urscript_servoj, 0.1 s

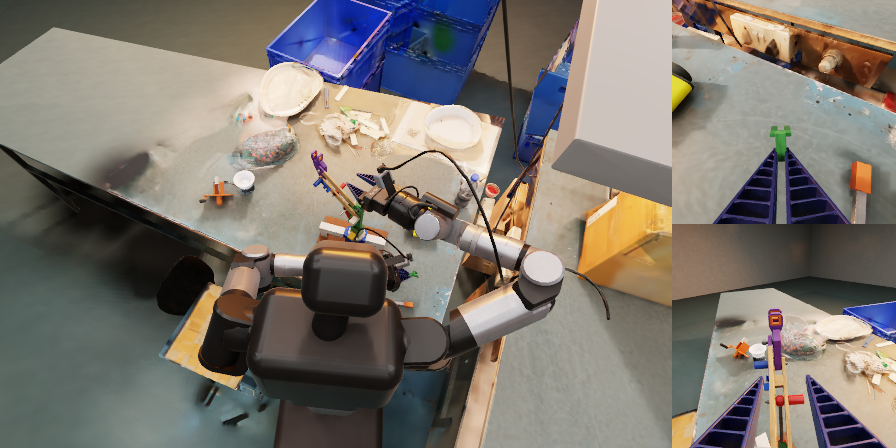R joints -104 -89 94 -127 -148 -10 -136, 464 -35 355, 61 78 -15, 79 -62 0, 43. L joints -58 19 -69 -99 33 39 70, 298 -247 55, 20 -82 -54, -97 -23 0, 9. Camera -172 -22 1221, 49 3 -87, 8 -100 1
servoj([-1.8131, -1.5530, 1.6433, -2.2225, -2.5856, -0.1746, -2.3664]) # right
rq_move(148) # right
servoj([-1.0181, 0.3253, -1.2072, -1.7332, 0.5788, 0.6892, 1.2212]) # left
rq_move(233) # left

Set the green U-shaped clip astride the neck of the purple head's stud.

rq_move(146) # right
servoj([-1.0164, 0.3309, -1.2047, -1.7474, 0.5769, 0.6932, 1.2175]) # left
rq_move(255) # left
